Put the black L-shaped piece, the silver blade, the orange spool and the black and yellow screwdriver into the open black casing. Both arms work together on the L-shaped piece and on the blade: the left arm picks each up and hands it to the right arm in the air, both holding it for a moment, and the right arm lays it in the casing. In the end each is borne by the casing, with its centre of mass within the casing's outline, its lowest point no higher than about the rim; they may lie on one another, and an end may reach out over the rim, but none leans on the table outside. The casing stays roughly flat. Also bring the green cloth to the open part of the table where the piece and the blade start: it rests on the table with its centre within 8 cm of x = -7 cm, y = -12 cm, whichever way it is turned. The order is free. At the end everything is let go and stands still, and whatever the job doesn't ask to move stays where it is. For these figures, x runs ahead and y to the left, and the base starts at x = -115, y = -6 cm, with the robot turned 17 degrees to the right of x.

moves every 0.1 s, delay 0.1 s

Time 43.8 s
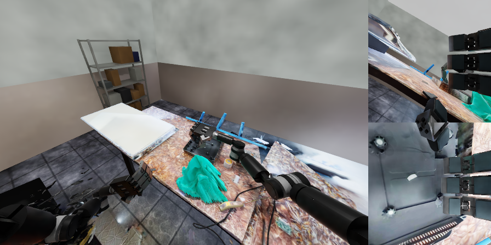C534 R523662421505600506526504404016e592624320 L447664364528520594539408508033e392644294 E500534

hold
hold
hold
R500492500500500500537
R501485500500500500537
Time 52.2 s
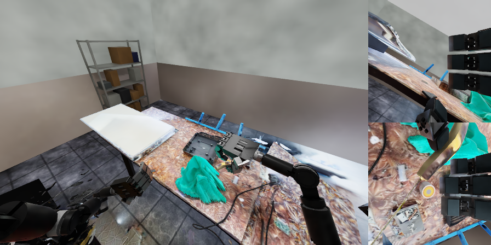C534 R554635359518598511514508401013e617647270 L447667360530520593539408507033e390642295 E500534

R485496545500496501500
R481499544500495501500e491489541
R480501544500496501500e490487538
R478503542500496500500
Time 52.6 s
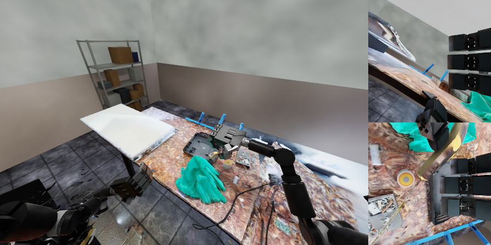C534 R547635377517598512520508402013e612643287 L447667360530520593539408507033e390642295 E500534

R477504541500496500500
R474506540500496501500
R473506539500496501500
R472506538500496501500
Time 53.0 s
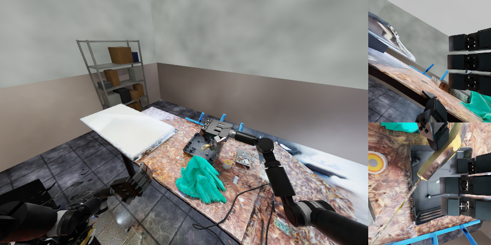C534 R538639394517598513526508404013e603636300 L447667360530520593539408507033e390642295 E500534

R473506538500497501500
R473509537499497502500e480475529
R474511537499496501500e480471529
R480516529
